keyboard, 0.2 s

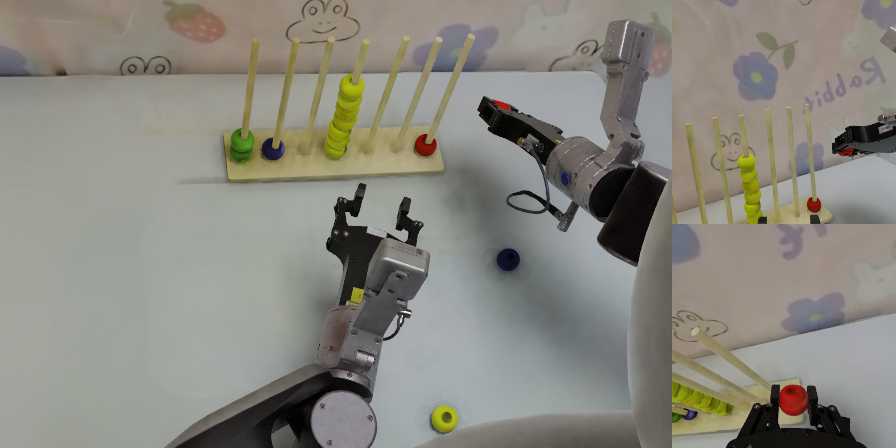R 310 720 566, -27 52 81, 93 35 8, 26. L 168 725 430, 21 7 97, 97 5 -22, 41. Camera 860, 14 86 48, 99 -16 0

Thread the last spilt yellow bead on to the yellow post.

R> a2 r3 s1 i1 j1 x6 L> d6 f6 s19 k1 e2 j1 z2
